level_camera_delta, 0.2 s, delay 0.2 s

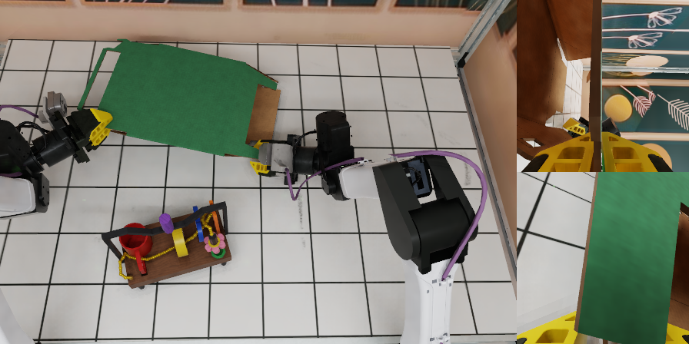R 35 825 440, -90 35 24, 4 -49 87, 20. L -257 733 464, 80 1 60, 0 -100 2, 3. Camera 859, 4 90 44, 100 -5 0

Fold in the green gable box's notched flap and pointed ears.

R500500500500500500480 L500500500500500500497
